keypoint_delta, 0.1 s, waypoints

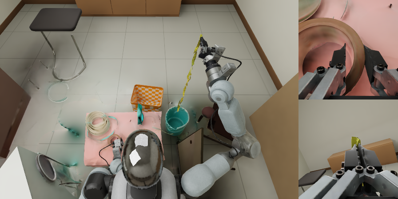R 257 517 699, -18 -20 96, 91 33 24, 3. L -238 1264 458, -14 55 82, 99 -1 17, 22. Camera 1756, 0 84 55, 100 0 0

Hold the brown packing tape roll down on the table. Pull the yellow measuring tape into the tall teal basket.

R501500500503501500495498498 L500493499523496506478508491
